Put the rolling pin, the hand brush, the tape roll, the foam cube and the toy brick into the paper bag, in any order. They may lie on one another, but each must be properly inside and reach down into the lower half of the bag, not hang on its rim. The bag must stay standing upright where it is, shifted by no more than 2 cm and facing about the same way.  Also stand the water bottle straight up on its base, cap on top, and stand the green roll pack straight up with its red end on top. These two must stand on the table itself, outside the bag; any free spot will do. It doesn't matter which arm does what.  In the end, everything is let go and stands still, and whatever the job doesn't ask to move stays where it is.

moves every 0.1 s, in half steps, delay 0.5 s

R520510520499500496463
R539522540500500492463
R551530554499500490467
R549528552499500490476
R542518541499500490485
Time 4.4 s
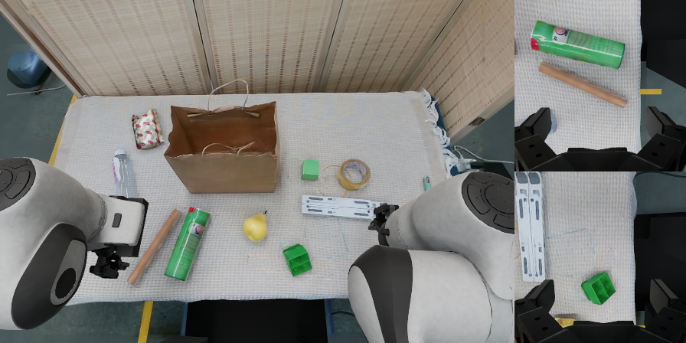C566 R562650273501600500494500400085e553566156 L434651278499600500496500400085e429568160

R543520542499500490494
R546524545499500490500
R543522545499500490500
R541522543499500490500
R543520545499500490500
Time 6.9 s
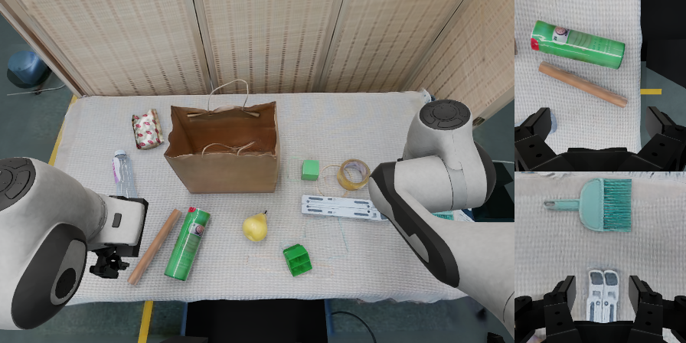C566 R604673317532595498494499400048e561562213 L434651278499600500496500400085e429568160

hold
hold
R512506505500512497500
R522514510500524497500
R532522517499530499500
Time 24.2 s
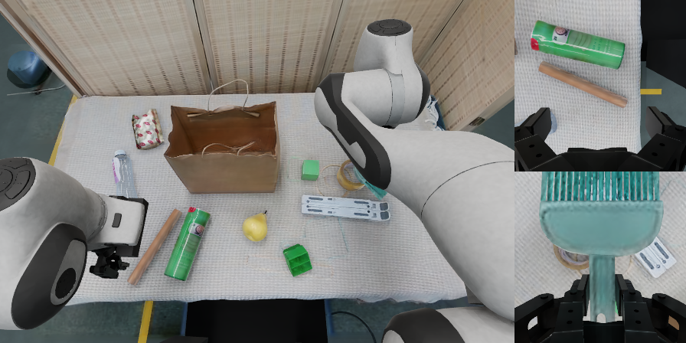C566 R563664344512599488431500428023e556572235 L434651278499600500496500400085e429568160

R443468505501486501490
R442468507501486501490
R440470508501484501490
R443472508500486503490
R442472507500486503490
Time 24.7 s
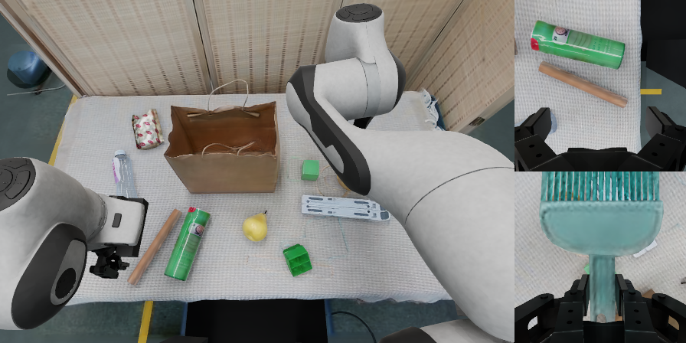C566 R547657346511599492443500418023e553571233 L434651278499600500496500400085e429568160

R441472509500484503490
R440472508500484503490
R437476508500486503490
R439478509501486504490
R439480506501484501490
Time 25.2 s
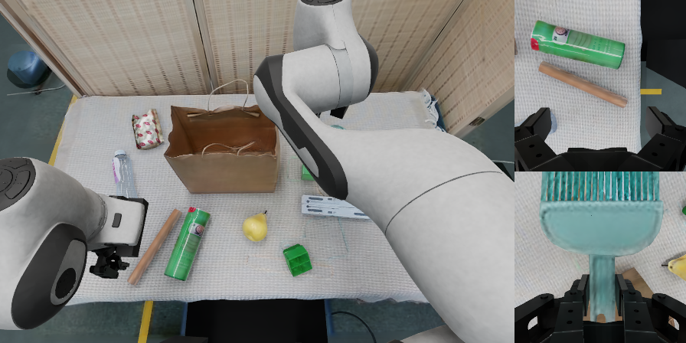C566 R531649347509599495455500411023e549571233 L434651278499600500496500400085e429568160

R437480508501484501490
R436482509500484503490
R439484509500486503490
R439486509500486503490
R436488509500484503490
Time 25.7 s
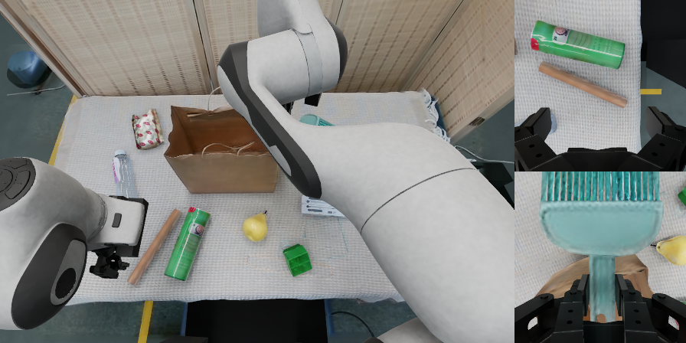C566 R514643348507600498469500405023e546573236 L434651278499600500496500400085e429568160

R436490509500486503490
R437494511501486501490
R439494509501484501490
R443496508499486501490
R466496507499492501490
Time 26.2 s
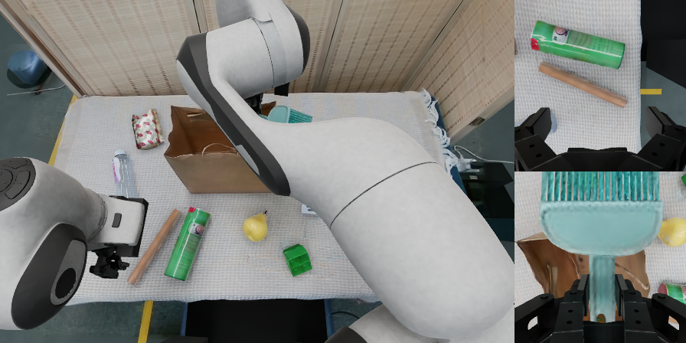C566 R496639350504600499483500401023e541577240 L434651278499600500496500400085e429568160

R475498509500494500490
R476496506500494500490
R469498504500494500490
R478500506500494500490
R487500506
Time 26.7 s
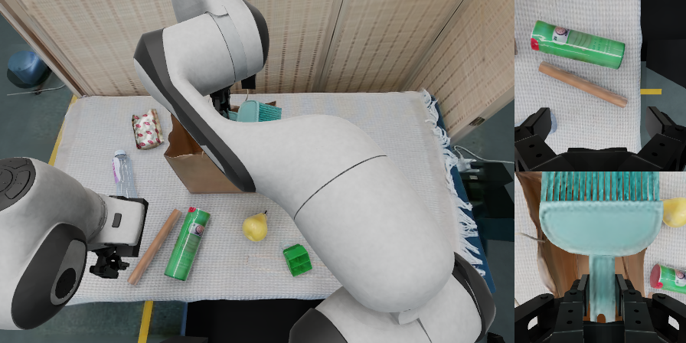C566 R481638352501600499495499400023e535583245 L434651278499600500496500400085e429568160

R490498504500498500490
R486498502
R487498504500496500490
R488498505
R493500504
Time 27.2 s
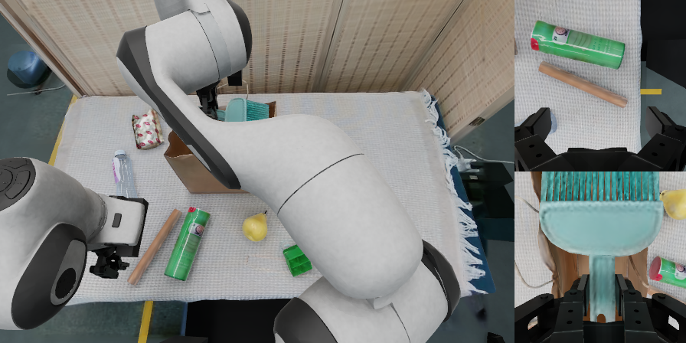C566 R475638352500600500501500400023e531588248 L434651278499600500496500400085e429568160

hold
hold
hold
hold
hold
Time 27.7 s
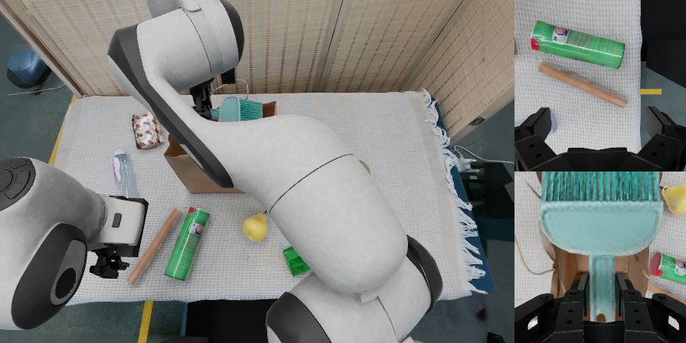C566 R471638353500600499503499400023e530590250 L434651278499600500496500400085e429568160

hold
hold
hold
hold
R501524499
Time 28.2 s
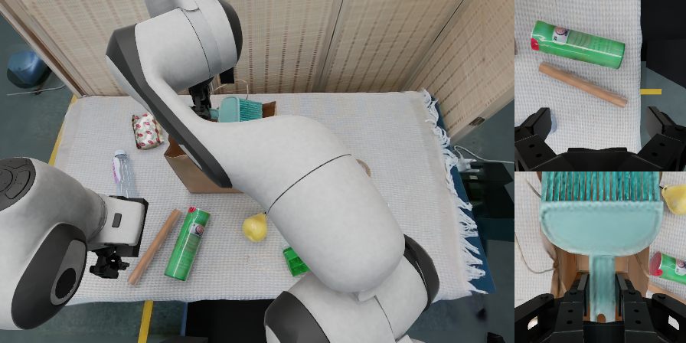C566 R471638353500600500503500400023e530591250 L434651278499600500496500400085e429568160

R504548499
R504568499
R501570499
R500562497
R499564499
R501564499
R501566499
R501568501
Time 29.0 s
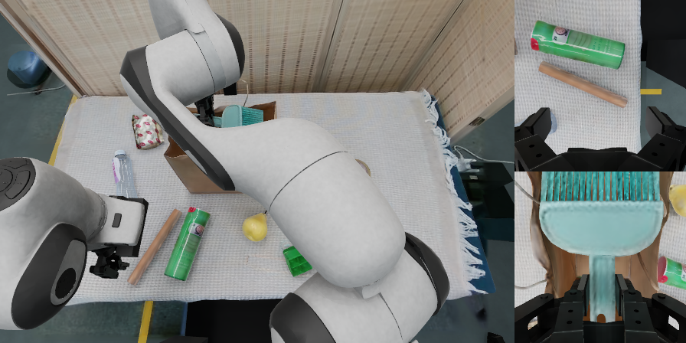C566 R472650353501600499503499400023e531589249 L434651278499600500496500400085e429568160

R501568501
R501568501
R501566501
R501568501
R501566501
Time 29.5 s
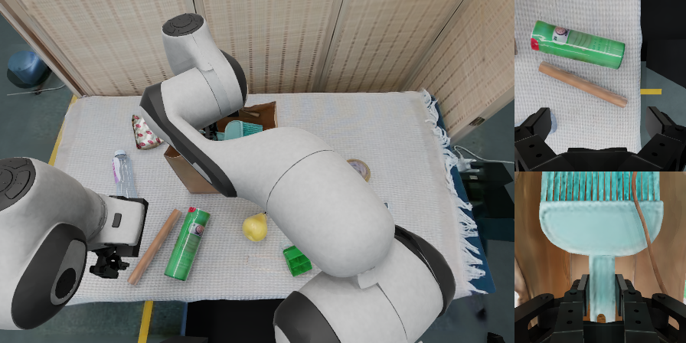C566 R472668352500600499503499400023e532589250 L434651278499600500496500400085e429568160

R501568501
R501564501
R501560501
R503538503
R503528503
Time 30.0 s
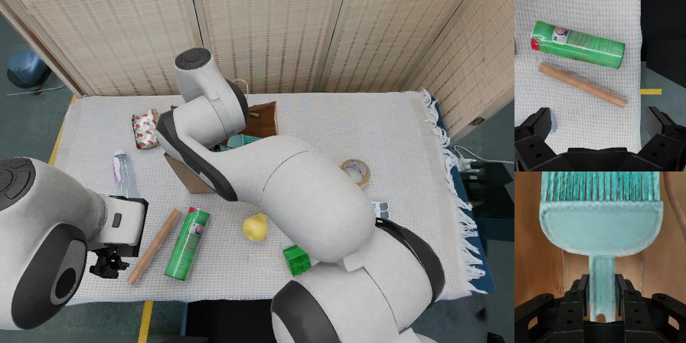C566 R472686352500600499503499400023e531593253 L434651278499600500496500400085e429568160

R501526501
R501532501
R501528501
R503516503
R501512501
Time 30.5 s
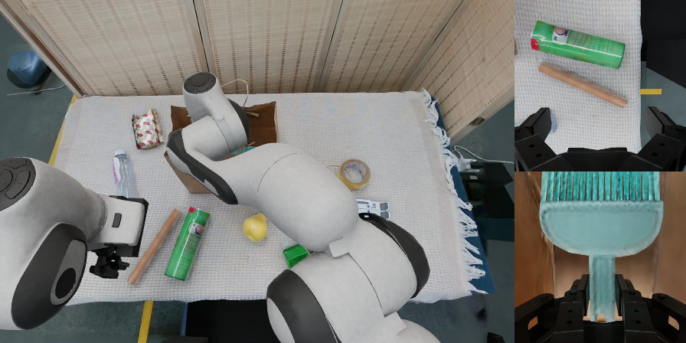C566 R472699352500600499503499400023e530598255 L434651278499600500496500400085e429568160

R501516501
R501516501
R503514500
R503510500
R501506501501502499514
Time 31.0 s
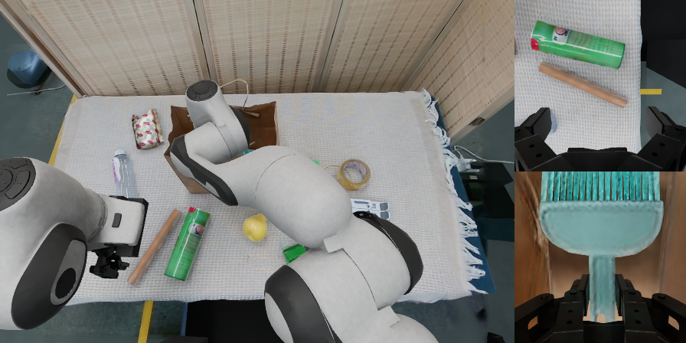C566 R472705352500600499503499400023e530600257 L434651278499600500496500400085e429568160

R503504503501502499513
R503504500500500500513
R501502501501500501506
R501500501
hold
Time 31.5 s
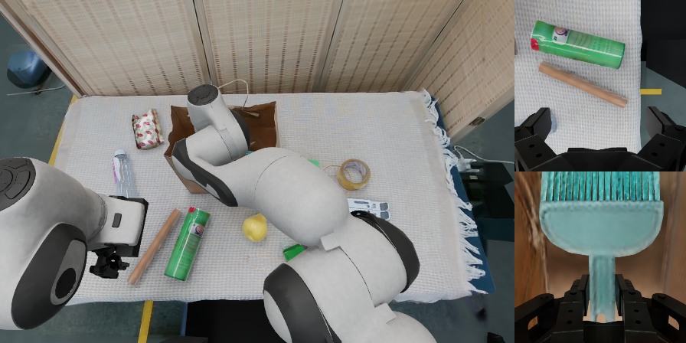C566 R472707352500600499503499400023e529601257 L434651278499600500496500400085e429568160

hold
hold
hold
hold
hold
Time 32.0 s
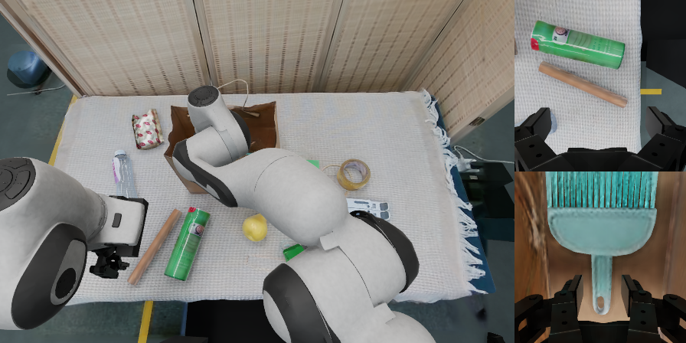C566 R472708352500600500502500400036e529600257 L434651278499600500496500400085e429568160

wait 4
R500470500
R500438500
R501408499
R500402497
R500408497
R501408499
R501404499
R500404500
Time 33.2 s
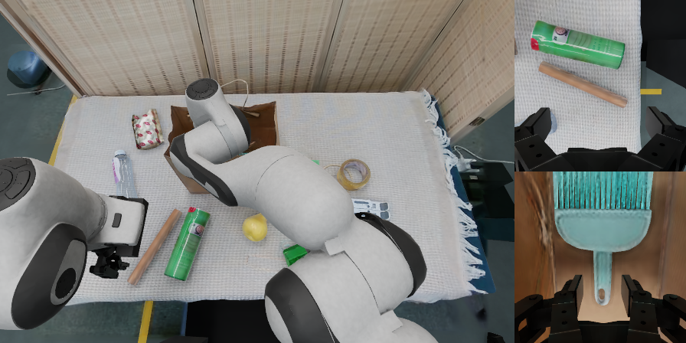C566 R472696353500600501502501400036e530596254 L434651278499600500496500400085e429568160

R499406499
R499406499
R516410497
R533414495
R556450490497500497506
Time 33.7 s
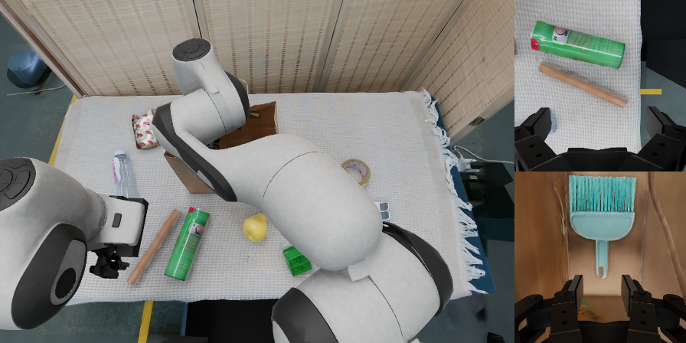C566 R472671353500600501502501400036e532589249 L434651278499600500496500400085e429568160

R566480490499500496506
R560500489
R560500489
R566496487
R564502488
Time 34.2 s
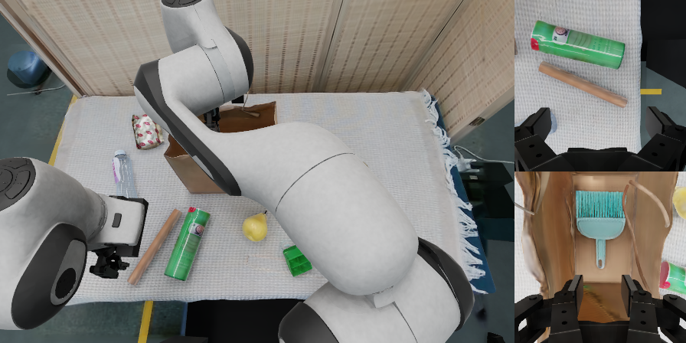C566 R478648352500600500503500400038e534584245 L434651278499600500496500400085e429568160

R563502489500502497500
R562502488
R560500489
R563502489
R564504488
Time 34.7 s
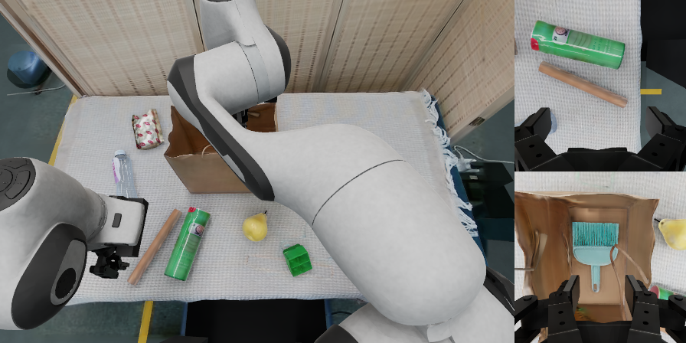C566 R496648349502600500502500400042e541576239 L434651278499600500496500400085e429568160

R562502488
R562506488500500497500
R562510488
R559514491
R563516492
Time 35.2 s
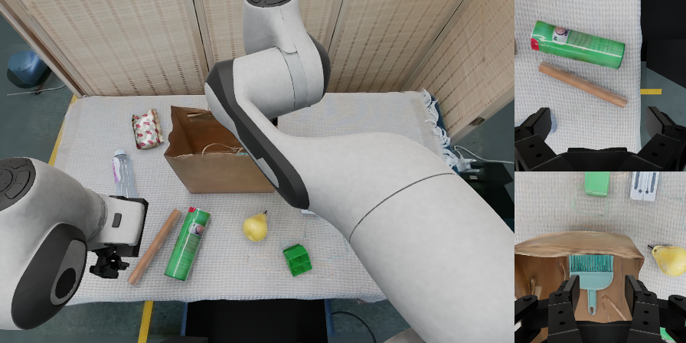C566 R512648346503600500502500400042e546571232 L434651278499600500496500400085e429568160

R561520491500500497500
R557522489
R556526490
R556530490
R554532492500500497500
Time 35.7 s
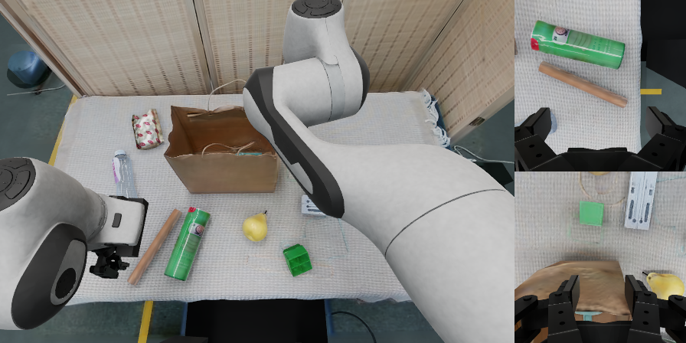C566 R529650343504600500502500400042e550568227 L434651278499600500496500400085e429568160

R551536492
R550540493
R550540493503500497500
R548544494
R544546493500500497500
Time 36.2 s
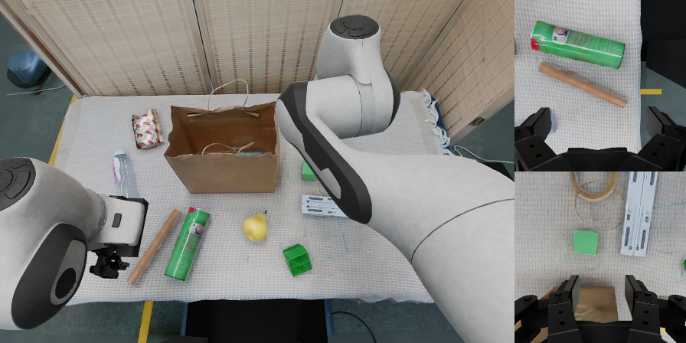C566 R545658341506600499501499400042e553566225 L434651278499600500496500400085e429568160

R542544492
R546546497
R544548495500498497500
R544548495
R543548497502500496500
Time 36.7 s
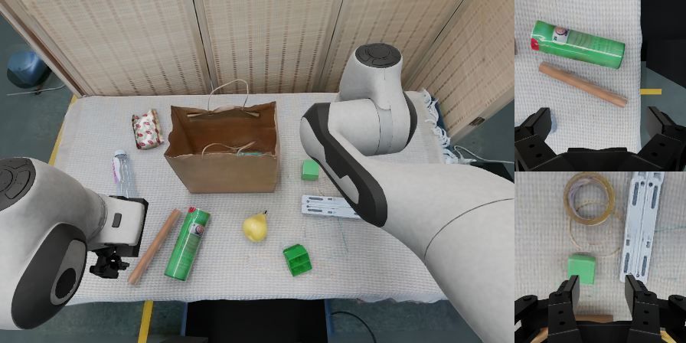C566 R557669338507600500501500400042e556566225 L434651278499600500496500400085e429568160

R541544495
R539542495
R526526499
R520518501
R516518499
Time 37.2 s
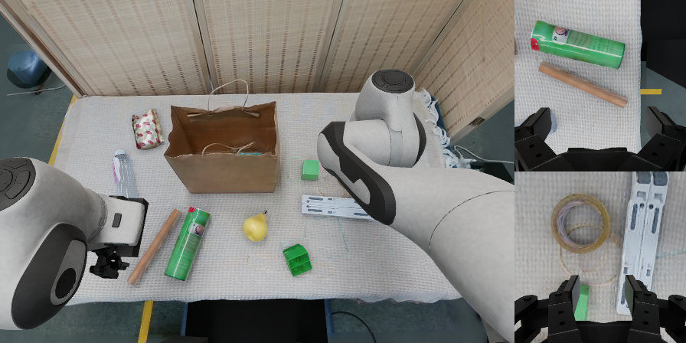C566 R569681337508600500501500400042e558568228 L434651278499600500496500400085e429568160

R520522498
R517520501500500497500
R511512501
R508510500
R510512499
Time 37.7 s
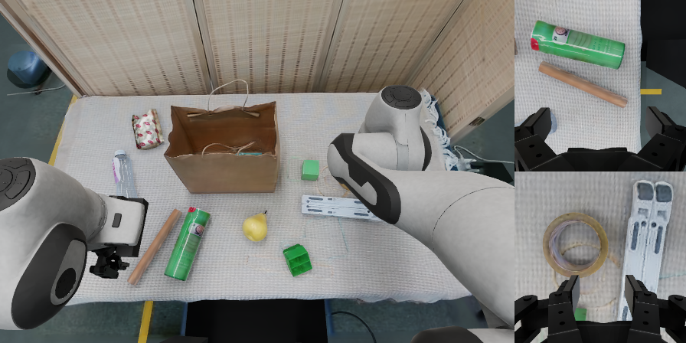C566 R576689335509600500501500400042e560569231 L434651278499600500496500400085e429568160

R511512501
R511512501
R507508502
R504504502
hold
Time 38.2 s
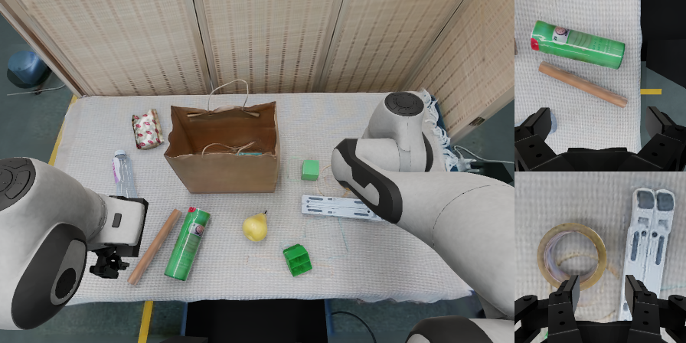C566 R579692335510600500500500400042e561570233 L434651278499600500496500400085e429568160

hold
hold
R501522501
R500544500
R501562501
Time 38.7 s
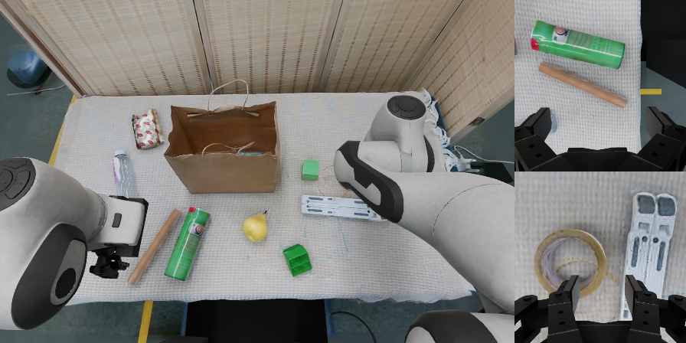C566 R581694335510600500501500400042e562572234 L434651278499600500496500400085e429568160

R504556502
R504542502
R503524500
R501520501
R503520500
R504524502
R504520502
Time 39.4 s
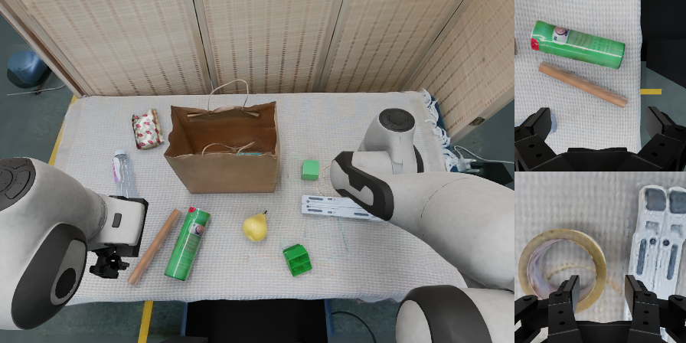C566 R581707334510600500501500400042e562575239 L434651278499600500496500400085e429568160

R503514503
R501514501
R501516501
R501516501
R503508503
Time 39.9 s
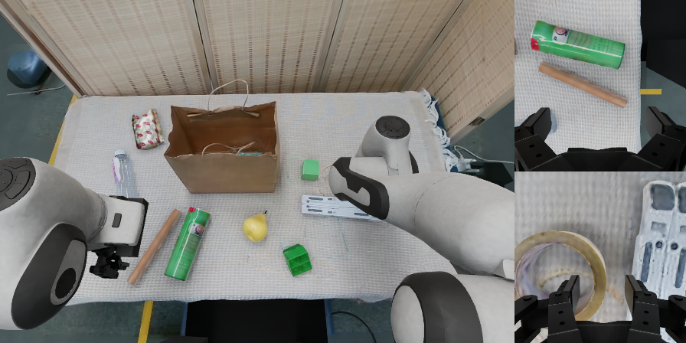C566 R582712334510600500501500400042e563578242 L434651278499600500496500400085e429568160

R501502501499500499460
R501500501499500499460
R500500500499500499462
R499502501500500500471
R499502501500500500480
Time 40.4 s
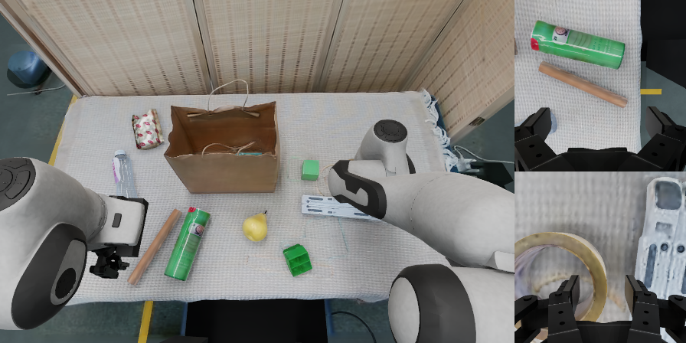C566 R582715334510600500501500400042e563579244 L434651278499600500496500400085e429568160

R500502500500500500487
R500502500500500500487
R500502500500500500487
hold
hold
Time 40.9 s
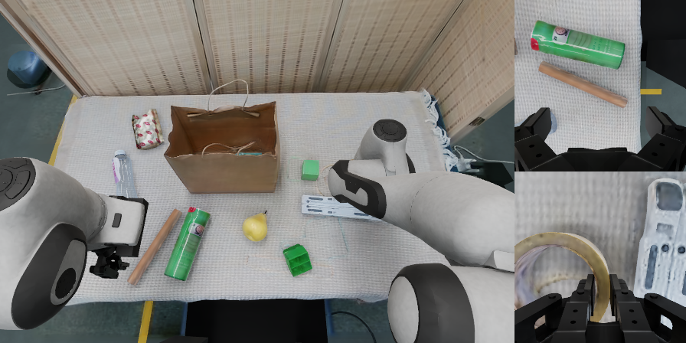C566 R582715334510599500501500400013e563578243 L434651278499600500496500400085e429568160

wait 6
R499470501
R496440501
R483406502500490500490
R467398502500482500490
R452410503499476501490
R447416504499472501490
R447416507499472501490
R447412507500470500490
R447414507500470500490
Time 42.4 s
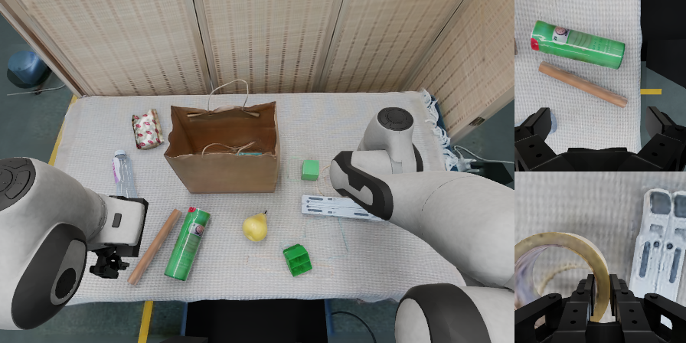C566 R579699336511599501508500400013e561574237 L434651278499600500496500400085e429568160

R446414505500472503490
R449416506499472501490
R449414508499470501490
R444414507500470500490
R444416507499470501490
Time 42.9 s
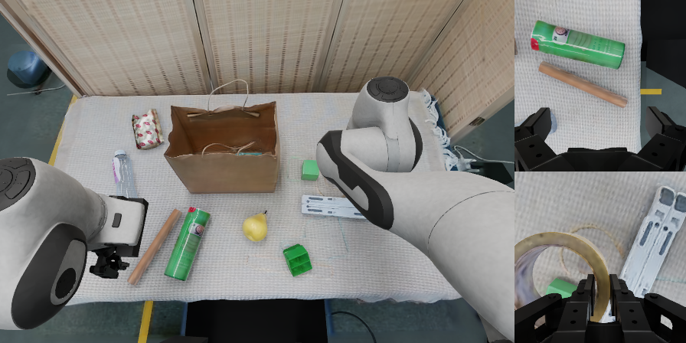C566 R565678338511599504535500406013e558567227 L434651278499600500496500400085e429568160

R439420506499468501490
R434426510499468501490
R434444510500472500490
R439458506500474500490
R449470508499478501490
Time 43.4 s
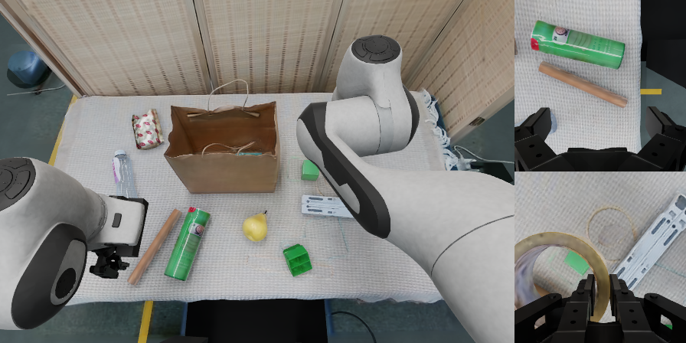C566 R550656341509599506559500419013e555565221 L434651278499600500496500400085e429568160

R444474510499478501490
R437476511499476501490
R436480509500478500490
R439486509500478500490
R438492512500478500490
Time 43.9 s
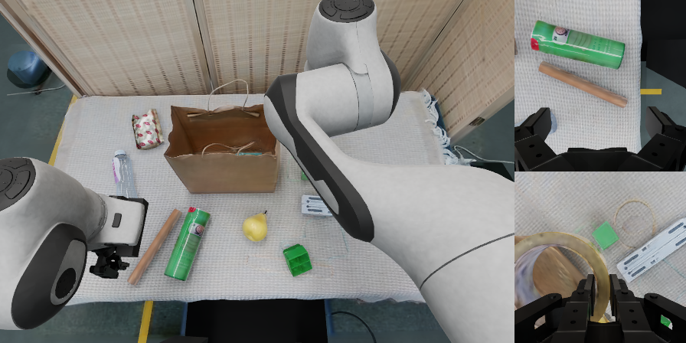C566 R534643343507599508578500437013e552565221 L434651278499600500496500400085e429568160

R438496512500480500490
R436500512500480500490
R437500511500478500490
R440502511500480500490
R438502512500480500490
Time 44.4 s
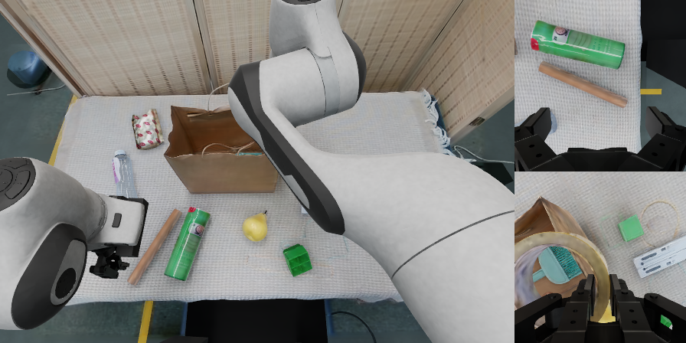C566 R517639346505599509589500455013e549567226 L434651278499600500496500400085e429568160

R437500511500478500490
R437500511500480500490
R437500511500482500490
R441500512500480500490
R446500511500482500490
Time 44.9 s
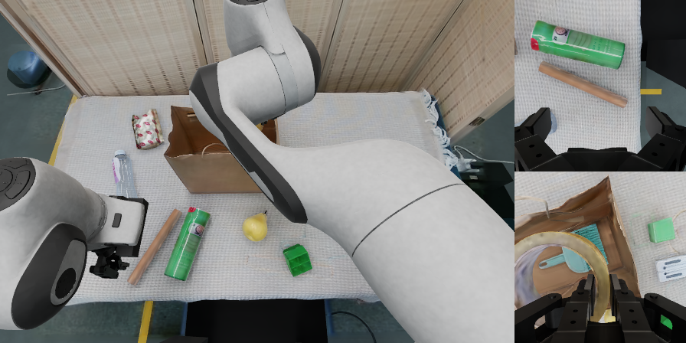C566 R500641350503599510596500473013e545571233 L434651278499600500496500400085e429568160

R466498507500490500490
R474496504500490500490
R477494504501490499490
R471496504500492500490
R476498503499492499490
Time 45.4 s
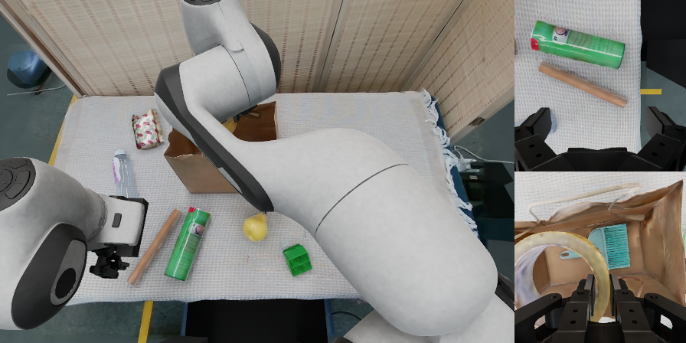C566 R483643352501599510599500490013e540577239 L434651278499600500496500400085e429568160

R484496503500494500490
R486494502500494500490
R484494501
R486494502500494500490
R487496504
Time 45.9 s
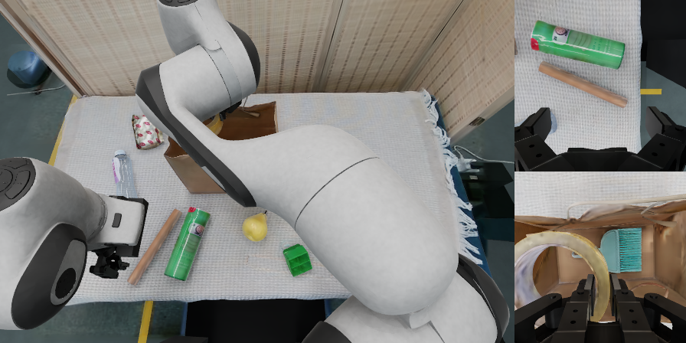C566 R476644354500600510600500497013e537580243 L434651278499600500496500400085e429568160

R492494500
R497494500
R499494499
R501494499
R501494499
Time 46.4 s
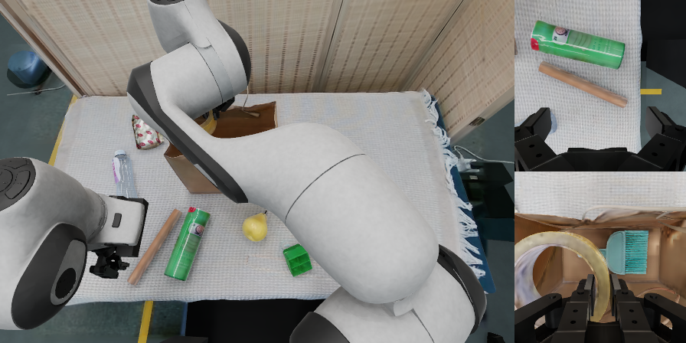C566 R473645354500599510600500501013e535583245 L434651278499600500496500400085e429568160

R501492499
R500494497
hold
hold
hold
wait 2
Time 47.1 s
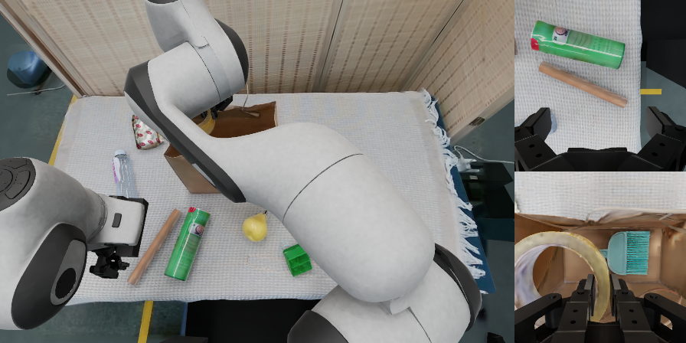C566 R472644354500599510600500502013e535583245 L434651278499600500496500400085e429568160

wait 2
R503522503
R504542504
R503564503
R500570503
R499554501
R500554503
R500558503
R500562503
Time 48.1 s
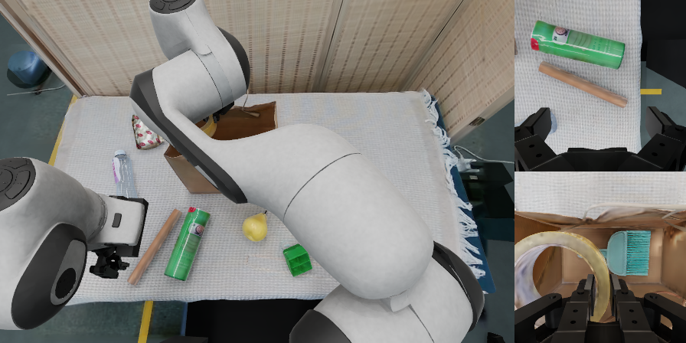C566 R473651355500600510600500502013e535584246 L434651278499600500496500400085e429568160

R500564503
R500562503
R500558500
R499562501
R500562503
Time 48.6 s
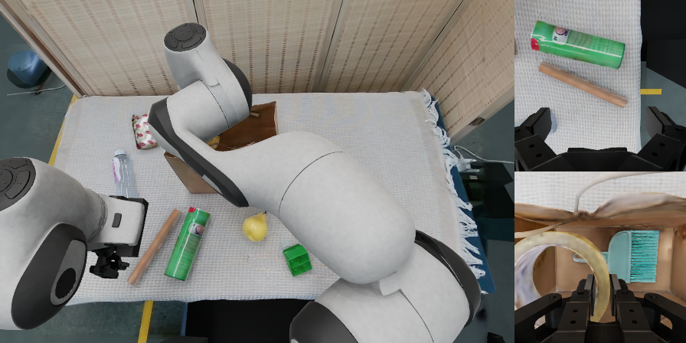C566 R473668354500600510600500502013e536585247 L434651278499600500496500400085e429568160

R500560503
R497562503
R497558503
R494554503
R498534504
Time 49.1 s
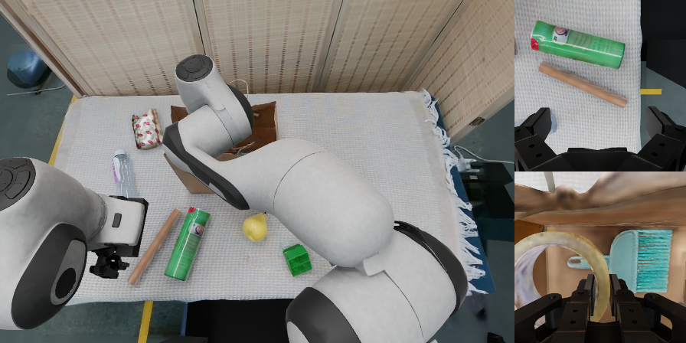C566 R473684354500600510600500502013e535589251 L434651278499600500496500400085e429568160

R498524504
R497522503
R496528501
R497526503
R498516504
